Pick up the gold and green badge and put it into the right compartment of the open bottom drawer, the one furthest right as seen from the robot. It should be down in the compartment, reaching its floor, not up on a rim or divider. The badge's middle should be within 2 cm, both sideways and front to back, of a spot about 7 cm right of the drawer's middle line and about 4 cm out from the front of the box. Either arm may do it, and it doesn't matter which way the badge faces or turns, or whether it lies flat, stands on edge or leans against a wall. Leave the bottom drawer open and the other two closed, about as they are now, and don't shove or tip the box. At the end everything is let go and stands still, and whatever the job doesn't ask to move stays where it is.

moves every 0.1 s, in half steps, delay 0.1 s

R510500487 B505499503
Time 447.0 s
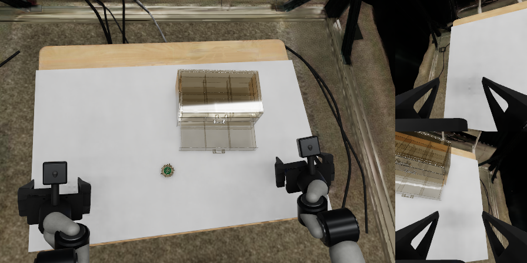C567 R587687312502567575596478517089e596633195 L445686289473565571596523515089e477633176

R522500475500504500500 B509499508
R532502467 B514499513
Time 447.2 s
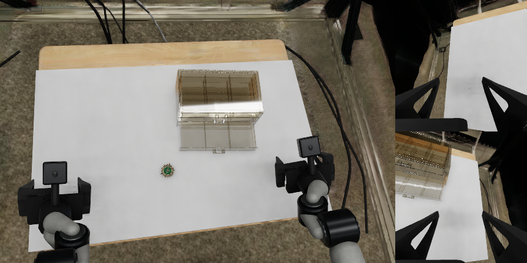C567 R588686311502566575596478517089e596634194 L445686290473565571596523515089e476633176

R534506463498506500500 B517499514
R532502465 B518498515
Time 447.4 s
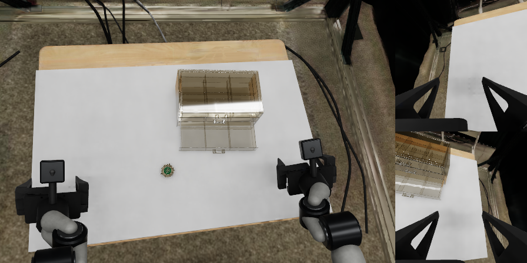C567 R588686310502566575596478517089e597634193 L443686290472565570596523516089e476633177

R531502465498504498500 B518498515
R533504463498506498500 B518498515
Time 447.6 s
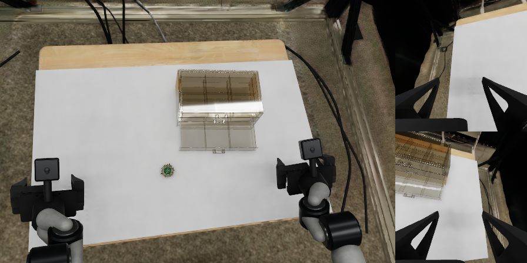C567 R588686311502566575596478517089e597635193 L441686291471565570596523518089e475633178

R534504464498506500500 B518498515
R532504464 B518498515
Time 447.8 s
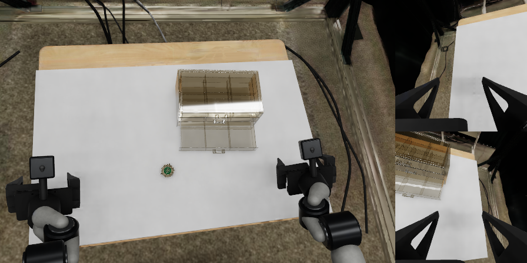C567 R588686310502566575596479516089e597636193 L438686292470565569595523520089e475633180

R532502466498504498500 B518498515
R530504464 B518498515
